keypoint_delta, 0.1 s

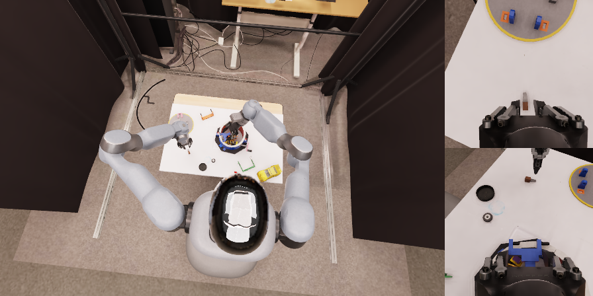R 32 1296 505, -46 87 -19, -38 0 92, 55. L -207 1344 445, 1 100 0, 93 -1 36, 23. Camera 1400, 1 95 31, 100 -1 0

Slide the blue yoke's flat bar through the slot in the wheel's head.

R507500503496500512505499491 L500500500504500502496500498
